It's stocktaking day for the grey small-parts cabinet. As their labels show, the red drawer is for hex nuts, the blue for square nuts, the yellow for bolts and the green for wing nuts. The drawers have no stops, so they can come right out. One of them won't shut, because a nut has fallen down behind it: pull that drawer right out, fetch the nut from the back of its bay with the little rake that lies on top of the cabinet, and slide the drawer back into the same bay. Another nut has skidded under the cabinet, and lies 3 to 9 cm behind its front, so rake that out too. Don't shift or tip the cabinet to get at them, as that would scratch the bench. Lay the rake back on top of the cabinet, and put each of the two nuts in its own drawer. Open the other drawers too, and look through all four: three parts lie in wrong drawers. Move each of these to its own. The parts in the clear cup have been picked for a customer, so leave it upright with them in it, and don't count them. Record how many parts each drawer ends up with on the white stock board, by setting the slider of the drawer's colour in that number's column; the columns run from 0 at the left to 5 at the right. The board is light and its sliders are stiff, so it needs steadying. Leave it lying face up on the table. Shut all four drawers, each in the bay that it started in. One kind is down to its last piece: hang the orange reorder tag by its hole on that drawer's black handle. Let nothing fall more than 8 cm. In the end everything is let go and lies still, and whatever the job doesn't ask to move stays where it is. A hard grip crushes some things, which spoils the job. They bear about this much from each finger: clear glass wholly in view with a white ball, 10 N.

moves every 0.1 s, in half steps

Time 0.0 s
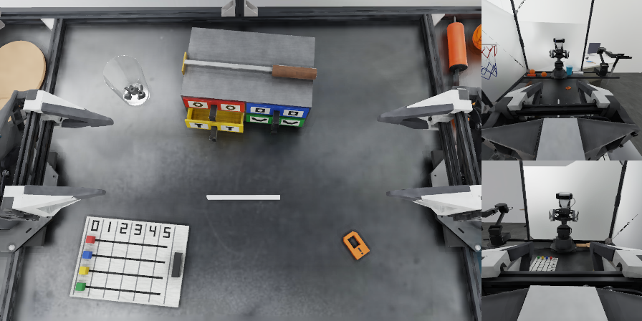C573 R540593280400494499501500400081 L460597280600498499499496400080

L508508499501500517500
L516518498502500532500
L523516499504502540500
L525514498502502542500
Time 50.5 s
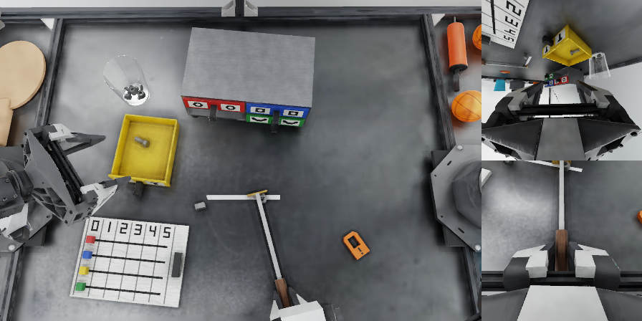C573 R518668239486573567403502477017 L447639293561566544442500581079

R504502488
R502502490
R502502490
R501502491
R502504490
R502504495
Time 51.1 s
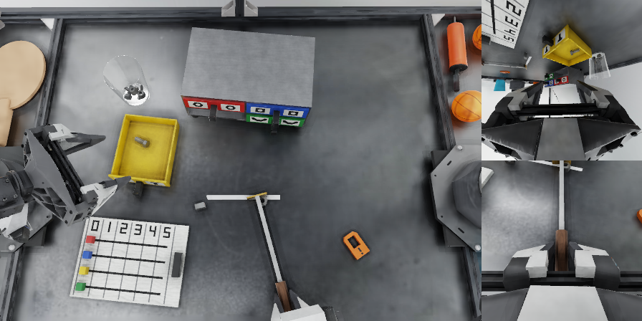C573 R518667238485573566403501476017 L447639293561566544442500581079

R501506497
R500504500
R503504501
hold
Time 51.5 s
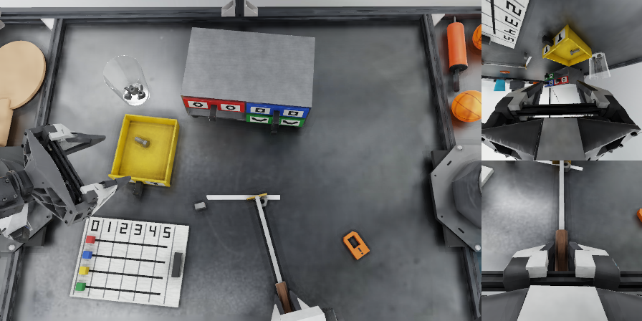C573 R518668237485573567403502476017 L447639293561566544442500581079

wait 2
R499466518502496499490
R496430536504492500490
R492402564503486503490
R488394590499484503490
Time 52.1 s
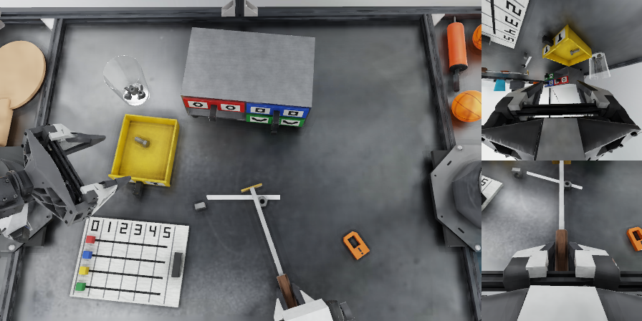C573 R518657243481572567405504468017 L447639293561566544442500581079

R482396607497484503490
R483400609497484503490
R486408612499482503490
R489416615499480503490
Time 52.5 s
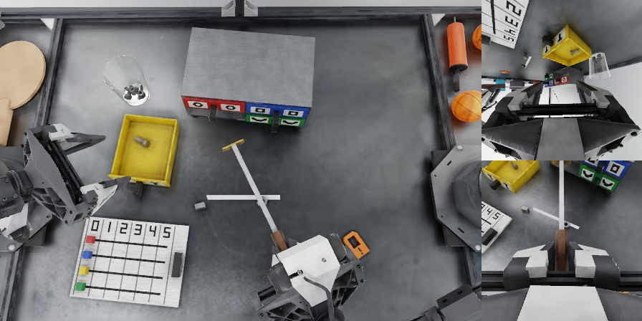C573 R515641261473573563410503457017 L447639293561566544442500581079

R493436607499480503490
R495456597499482503490
R498466590499482503490
R498478564501488502490
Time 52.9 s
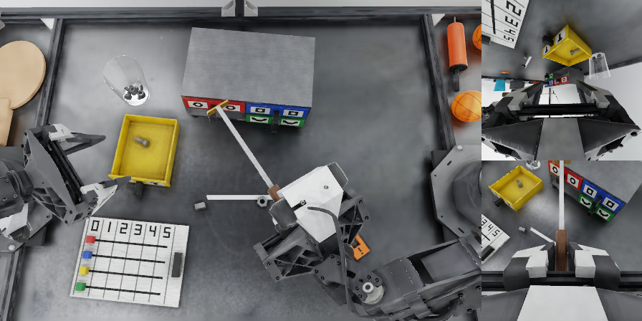C573 R514633276465573559415503447017 L447639293561566544442500581079

R501486565502488504490
R502494573501484502490
R503494585501480502490
R503496570501488502490
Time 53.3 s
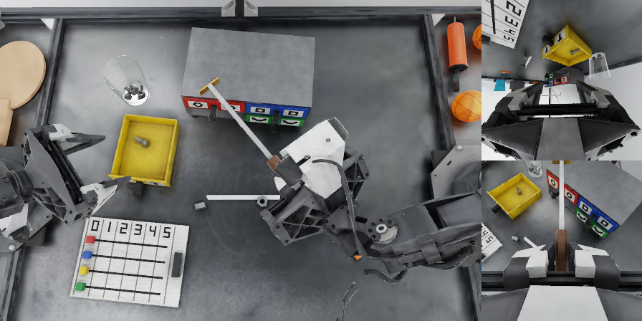C573 R514631288459572556421503439017 L447639293561566544442500581079

R504498568502488504490
R505504569501484502490
R506506586501482502490
R507504569501488502490
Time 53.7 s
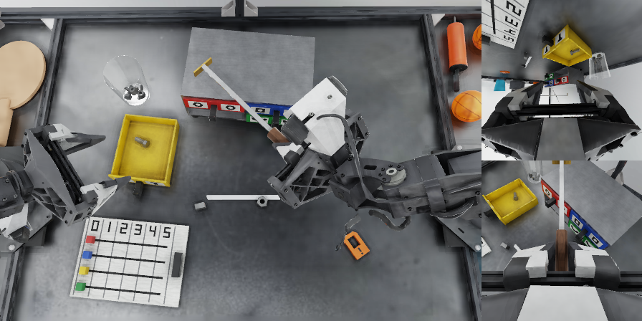C573 R515631300454572552427503431017 L447639293561566544442500581079

R505504565499488503490
R504506568501482502490
R507508584499482503490
R508508566499490503490
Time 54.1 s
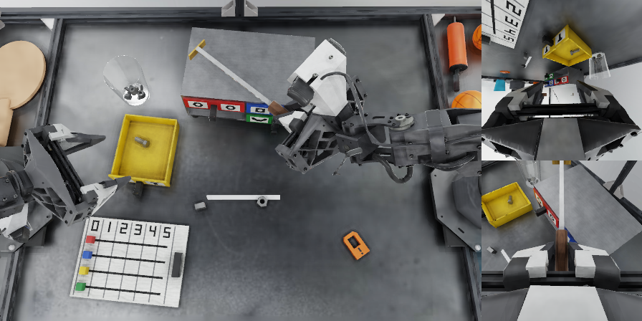C573 R515631310449571548435504424017 L447639293561566544442500581079

R507508564499490503490
R505510565498484501490
R506508576497484503490
R507506553495494504490
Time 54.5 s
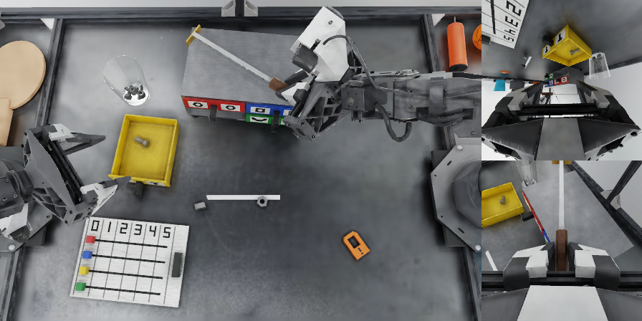C573 R517632323444571543443505418017 L447639293561566544442500581079

R503516538495496504490
R501526528496494502490
R500532530496494502490
R504532531496496500490
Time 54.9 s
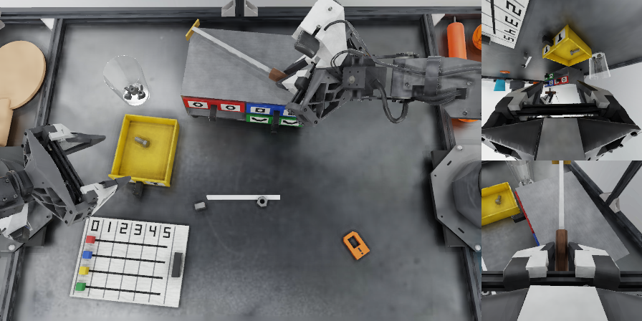C573 R517635328442571540447505415017 L447639293561566544442500581079

R502524521
R501524513
R500526506
R502526506
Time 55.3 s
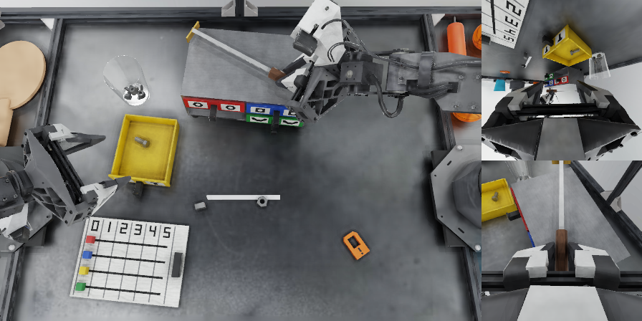C573 R517637330442571539448504415017 L447639293561566544442500581079

R500524506
R500526506
R502526506
R504520505
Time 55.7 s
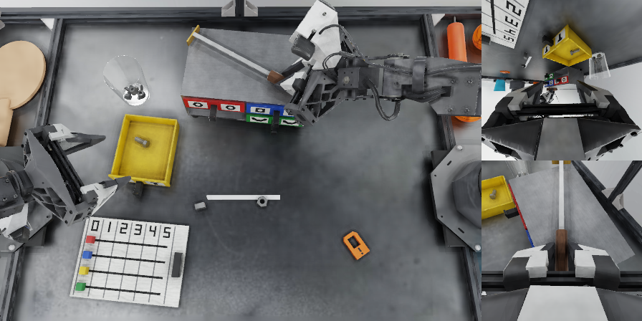C573 R516640330442571539448504415017 L447639293561566544442500581079

R504514505
R504512505
R502512504
R502510504
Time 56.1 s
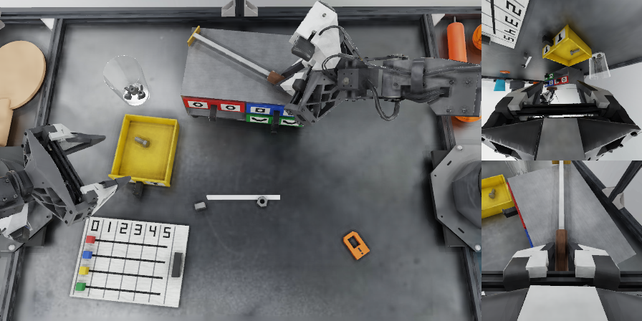C573 R517641330441571539448504415017 L447639293561566544442500581079

R503508503
R503506503
R503506501
R503504501
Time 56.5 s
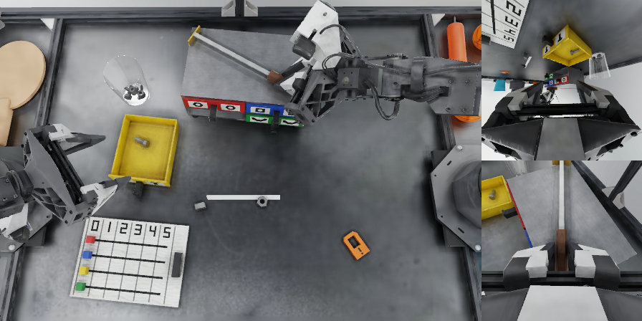C573 R516641330441571539448503415017 L447639293561566544442500581079

R503506501
R503506501
hold
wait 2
R503502501499500498528 L529506507500490500495
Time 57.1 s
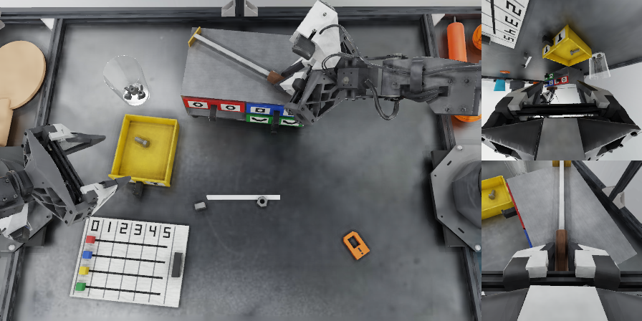C573 R517642330441571539448503415019 L447640293561566544441500581079

R502502499499500498528 L556512516497480499495
R500500500500500500522 L576516520497474499500
R494494496501498502505 L580514521497474499494
R492496492 L584512519497474499495
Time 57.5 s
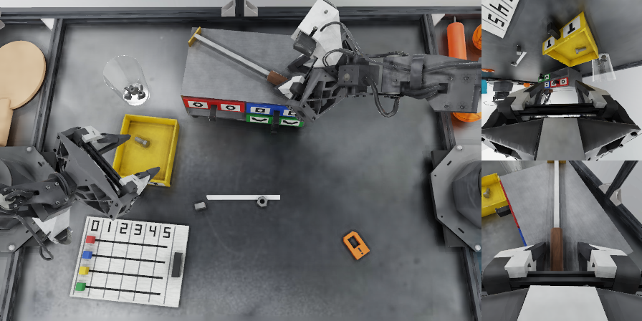C573 R518642332443572539446503416043 L459644296552567552429500571072

R494496492 L583510517497474499500
R494496492 L584510519497474497494
R493496494 L584510519497472497494
R496496495 L582508520497472497500
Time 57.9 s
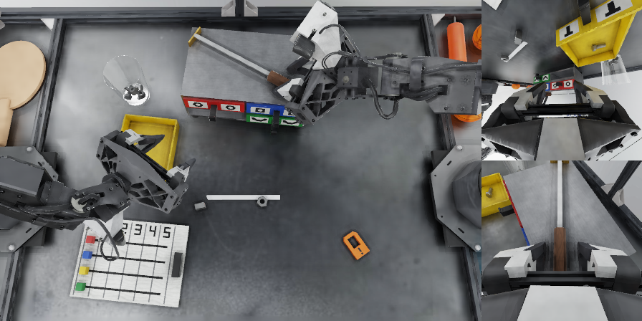C573 R517642331442572539447503415043 L473647299543568559419499559065

R505474496 L580506521497472497494
R512448493 L580506521496470495494
R516428491 L580504521496470495500
R526422489500502506507 L581504523498470494494
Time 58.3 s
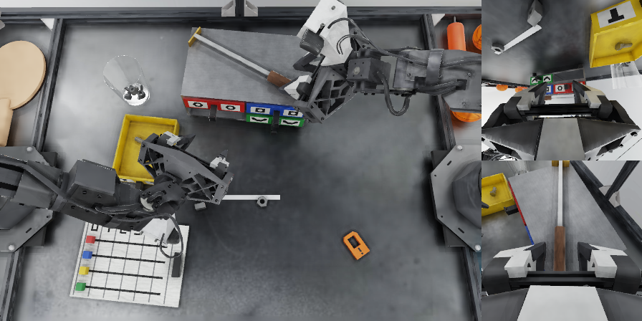C573 R520636329443573538448504415045 L487651303532569565410499544059

R538424486501502508507 L583502522498470494495
R545428483501500508500 L582502520496472495500
R557440481501500508510 L580502521496472495494
R564446482501502508509 L580496521496472495494
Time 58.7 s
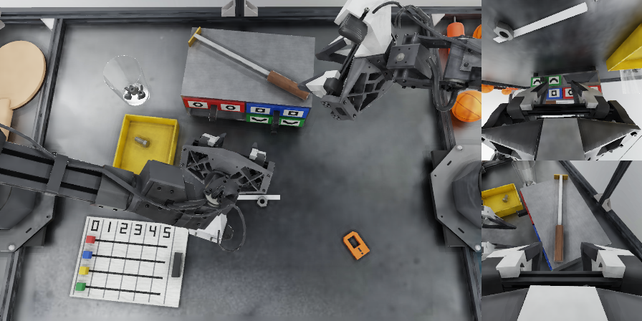C573 R528624325439569538449503414056 L501656306520570568404499529052

R567450485501502508505 L579496519498472494500
R547470493 L554488514498480494500
R548470495502502506509 L546488516498484494500
R557466491502502506509 L547492519498486494500
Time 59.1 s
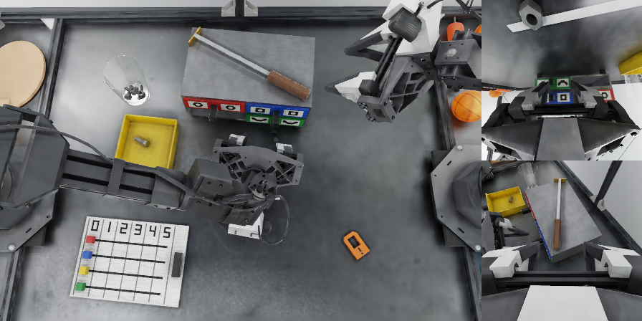C573 R537617322436566539450502413064 L510659309511570570401499517050

R563460489500502506506 L549492523498484494500
R547474493 L536486520497488493500
R539478495500504504509 L525482518499494492500
R534482494501504502509 L514480514499498492500
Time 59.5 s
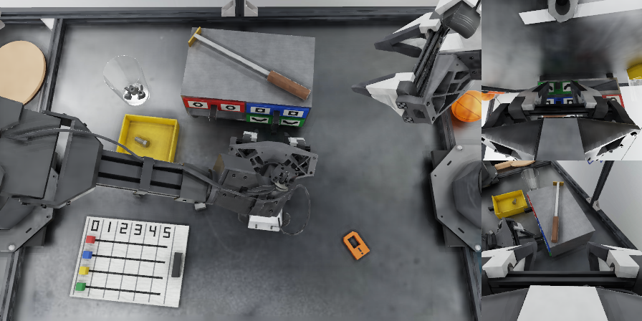C573 R544612319434564539450501413071 L514662312506571570401499511050

R533480497501502502505 L512480512499498492500
R530488498 L512478512499500492500
R525490503499504503500 L511476511499500492500
R518492501 L514474512501500491500
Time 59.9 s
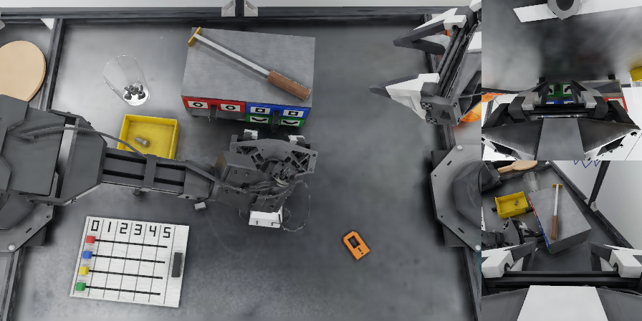C573 R550608318432562540450501413075 L515665314506571570401498510050

R516494502 L511476511501500493500
R514494503 L512472508499500492500
R515494505 L510472509499498492500
R515494505500502500500 L510472509499498492500
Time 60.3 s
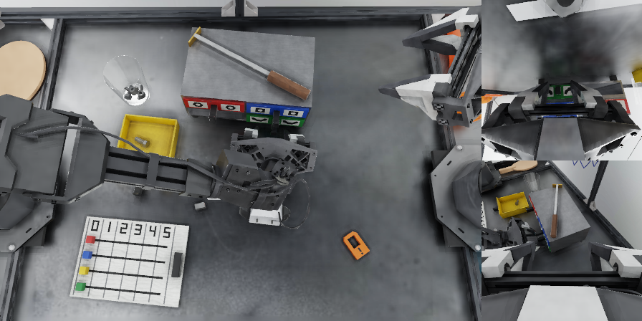C573 R552606317432562540450501413075 L515666315506571570401498510050

R509496507 L511470506499500492500
R505500507 L510470502499500492500
R503504507 L510468502499500492500
R502504506 L510466502501500491500
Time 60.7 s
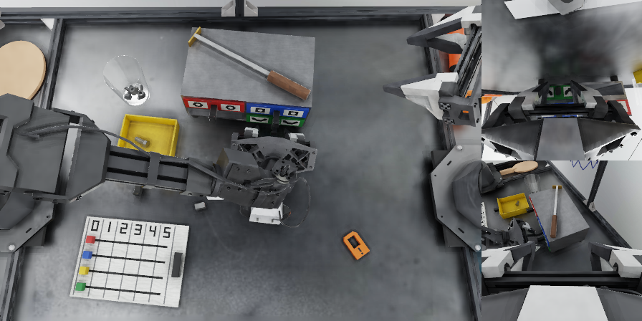C573 R553606317431561540450501413075 L515666315506571570401498510050

R500502506 L508468503499498492500
R500502506 L509470501500500494500
R500504506 L509470501500500494500
R500502506 L504478500
R499502503 L503486501
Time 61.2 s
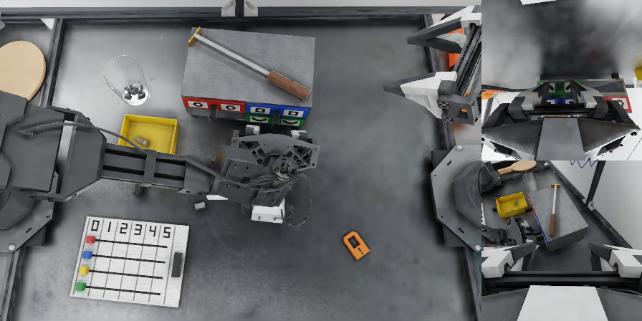C573 R553606317432562540450501414075 L516663316508571570401501510050

L503492501
hold
hold
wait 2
L500500500500500500495
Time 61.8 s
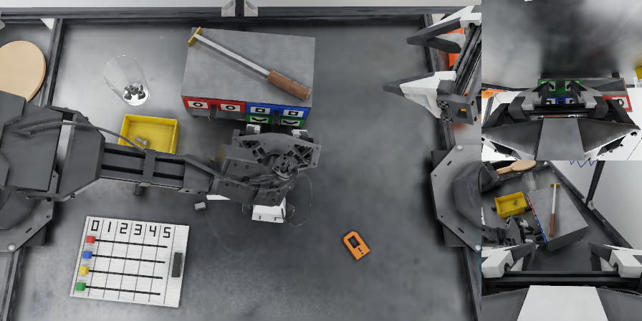C573 R553607317432562540449501414075 L516662316508571570401501510049

L500500500500500500495
L500500500500500500494
L500498500500500500494
L500500500500500500494
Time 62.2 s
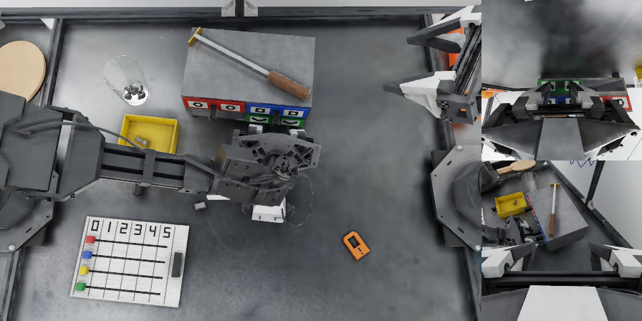C573 R553606317432562540449501414075 L516662316508571570401501510041

L500500500502500499494
L500500500500500500494
L500500500500500500494
L500500500500500500494
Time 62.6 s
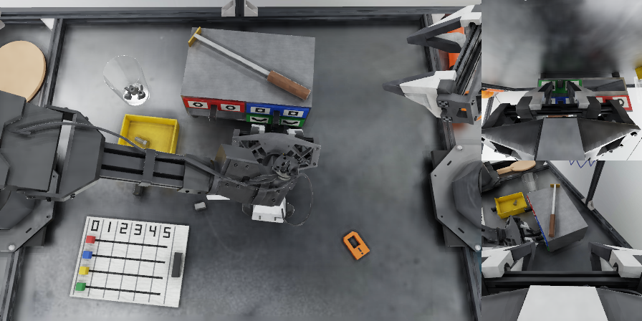C573 R553606317432562540449500414075 L516662316508571570401501511033

L499502498500500500494
L499500498500500500494
L499502498500500500494
L500500500500500500494
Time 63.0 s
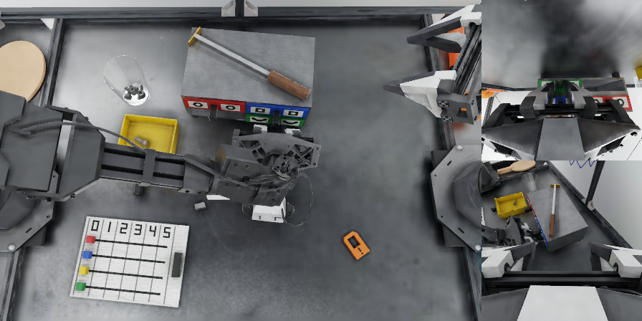C573 R553606317432562540449501414075 L516662316508571570401501511024

L499500498500500500494
L499500498500500500494
L499502498500500500494
L498500501500500500494
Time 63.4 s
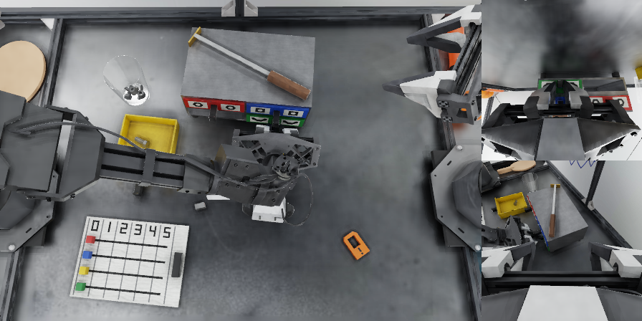C573 R553606317432562540449501414075 L516662316508571570401501511015

L500500500500500500494
L498500501500500500495
L498502501500500500495
L498502501500500500495
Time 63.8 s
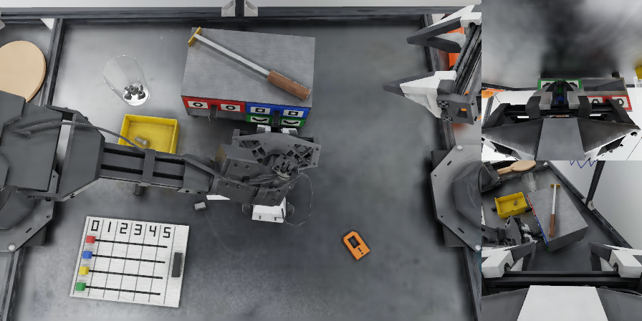C573 R553606317432562540449501414075 L516662316508571570401502510012

L498502501500500500495
L498500486500500500507
L497504471
L495504452
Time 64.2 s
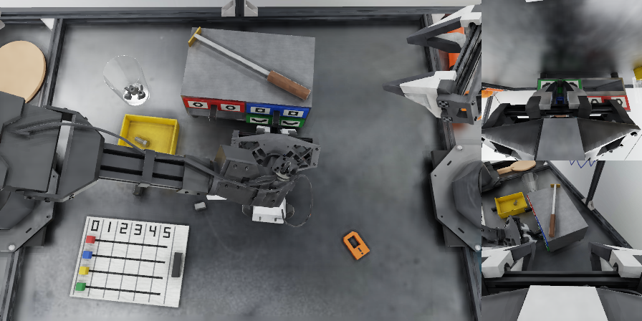C573 R553606317432562540449501414075 L516662314508571570400502509012

L495504435
L494504424
L493504425
L494502448
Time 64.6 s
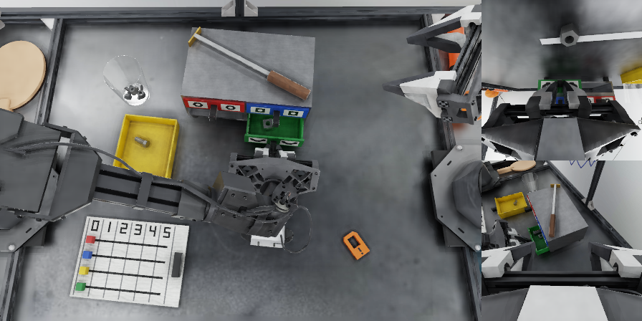C573 R553606317432562540449501414075 L515662304508571570400502510012

L495504457
L496504458
L495502457
L498504464
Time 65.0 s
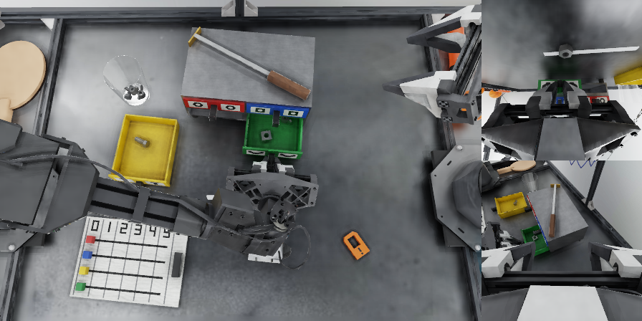C573 R553606317432562540449501414075 L514662298508571570401502510012

L500502470
L500504474
L502502478
L501504476
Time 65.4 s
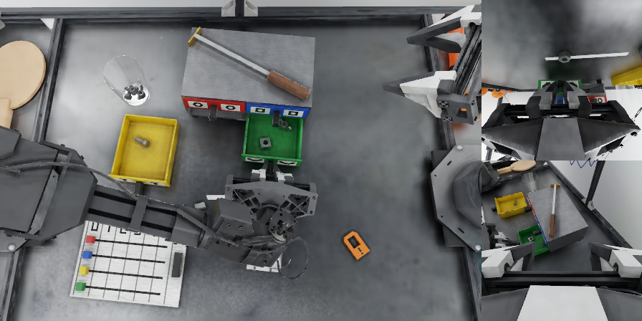C573 R553606317432562540449501414075 L513662295508571570401502510012

L502504473
L501504476
L500506478
L502506484
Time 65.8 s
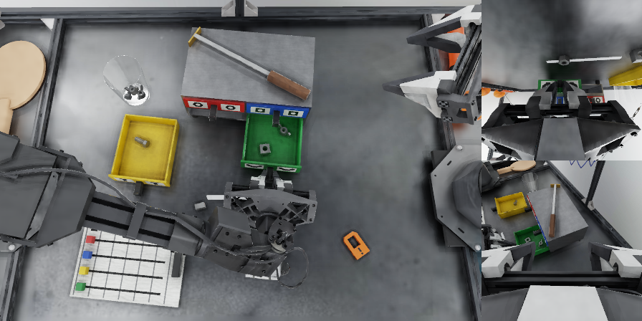C573 R553606317432562540449501414075 L513662291509571570401502510012

L502506490
L504508494
L503508497
L503508497
L505506496
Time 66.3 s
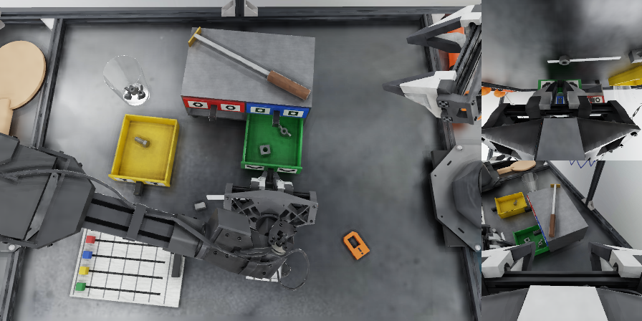C573 R553606317432562540449501414075 L513661291509571570401502510012

L500508496
L500508496
L500508496
L501504497
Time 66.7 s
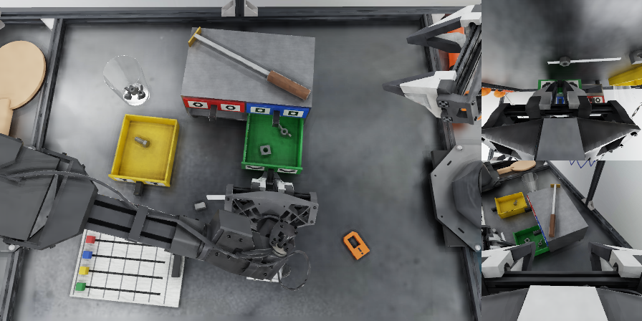C573 R553606317432562540449501414075 L513662291508571570401502510012

L500504496
L499502498
hold
hold
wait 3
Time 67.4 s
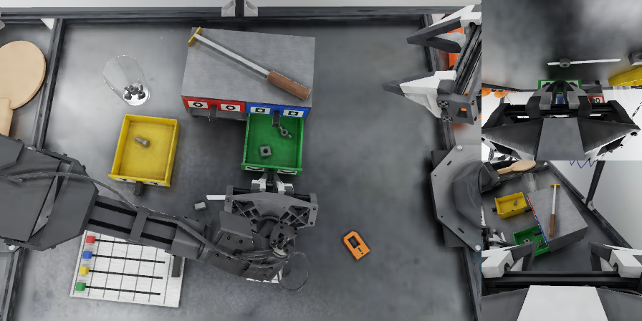C573 R553606317432562540449501414075 L513662290508571570401502510012

L500500500500500500529
L500500500500500500529
L499502503500500500518
L500500504
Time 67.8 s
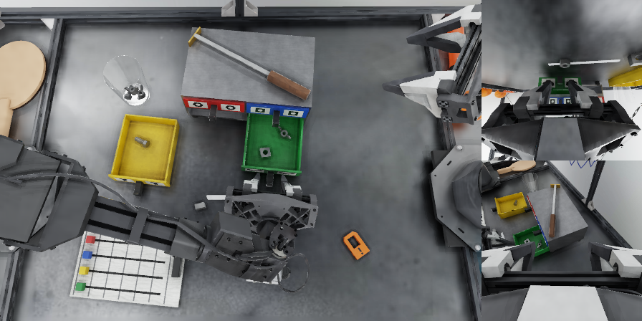C573 R553606317432562540449501414075 L514662290509571570401502510039

L498502505
L500500504
L497500503
L498466496486500502500
L498434490472500505500
L504412516462500503500
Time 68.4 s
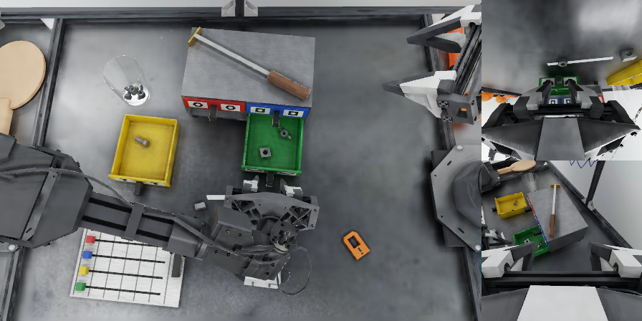C573 R553606317432562540449501414075 L513661288506576565401499512039

L511408547459498500500
L511426573459496500500
L509442574465494499500
L507452564470496500500
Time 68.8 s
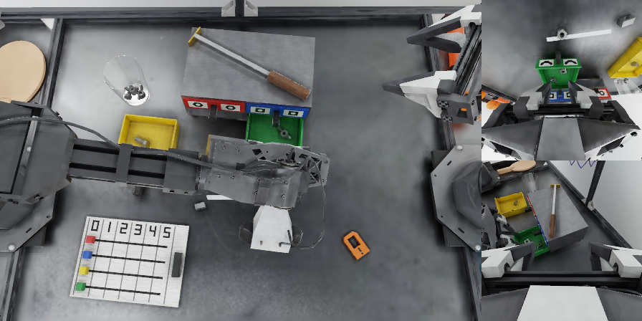C573 R553606317432562540449501414075 L514651298503589545401498510039

L508462536481498497500
L509464527485500495500
L507466523486500497500
L508464525486500497500
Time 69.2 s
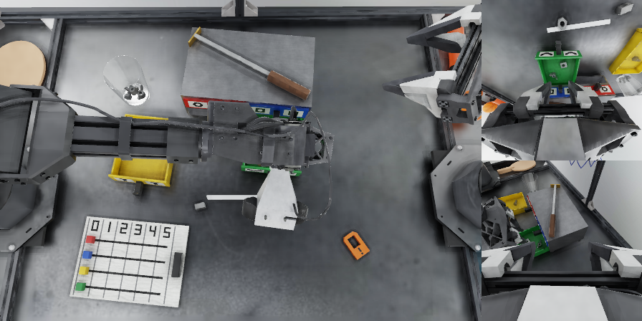C573 R553606317432562540449501414075 L515647303502593536401498511039

L506472530488498498500
L504478526490498498500
L503484518491500499500
L504490516491500499500
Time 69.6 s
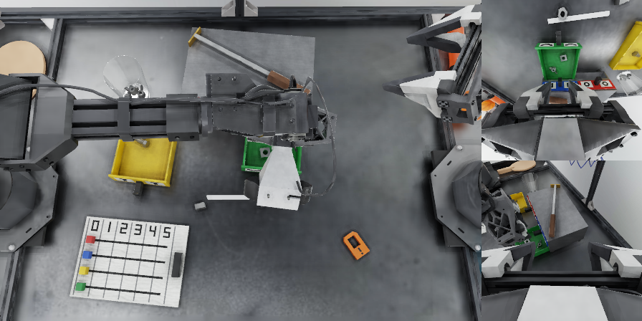C573 R553606317432562540449501414075 L515643307502595530400499510039

L505490517491500499500
L503492518491500499500
L503494512494500500500
L501496508
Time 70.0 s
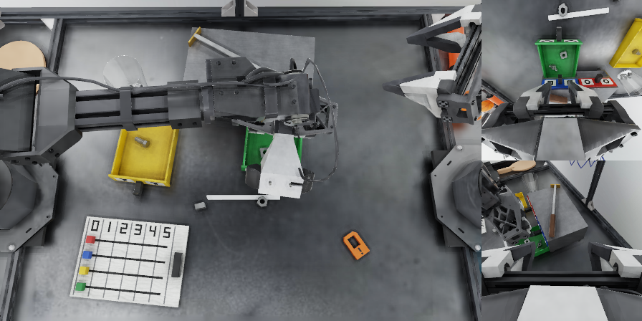C573 R553606317432562540449501414075 L516642310502596526400499509039

L503498501
hold
L503498501
L503496501
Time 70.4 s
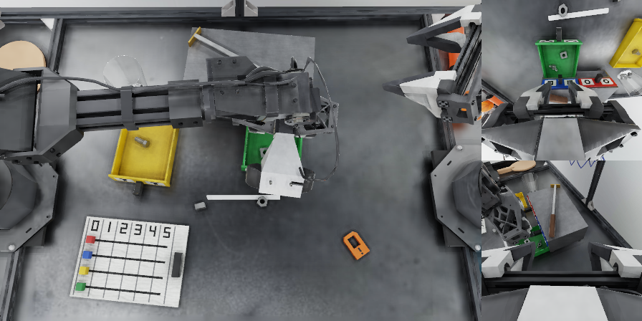C573 R553606317432562540449501414075 L516642310501597526400499510039

L501496502
hold
hold
hold
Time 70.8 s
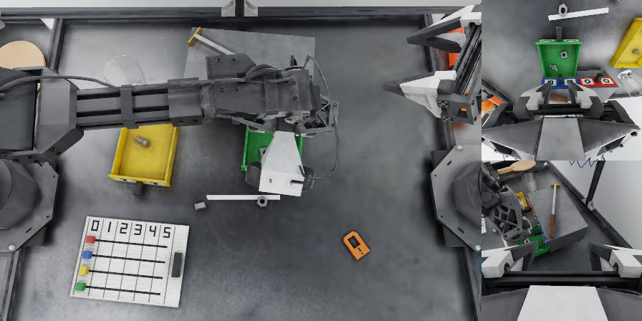C573 R553606317432562540449501414075 L516642310502597526400499510039

hold
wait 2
L492524486495486498495
L487548473488472496495
L478564464484464498495
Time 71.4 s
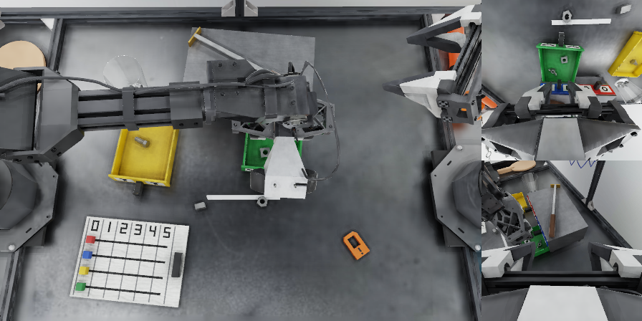C573 R553606317432562540449501414075 L515647308500598522400501499035

L478562464484464498500
L482540473488476498500
L488534481493488499500
L491532484497494499500
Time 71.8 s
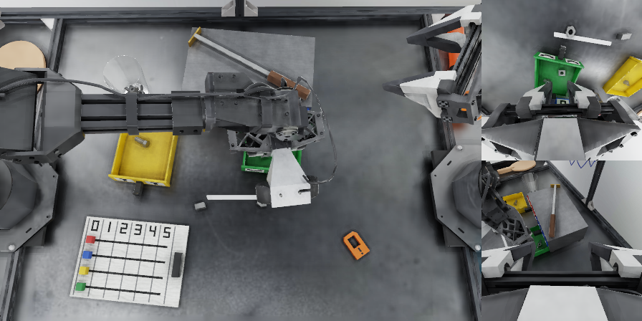C573 R553606317432562540449501414075 L513656304499599516401501485034

L491530489
L492522490498496501500
L494522490
L492522492
